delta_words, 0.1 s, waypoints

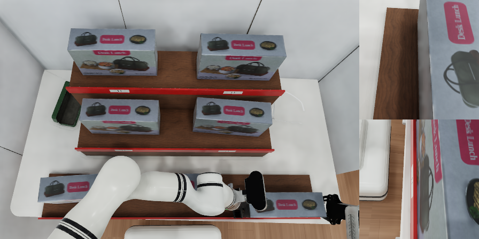R 490 864 22, -31 93 20, 0 -21 98, 23. L 228 866 26, 43 90 -6, -1 -7 -100, 24. Camera 955, 3 94 35, 100 -3 0

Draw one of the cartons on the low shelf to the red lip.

R right 19 up 15 ccw 1 tipleft 2 open 1 L left 16 up 18 near 1 ccw 1 tipright 2 close 1
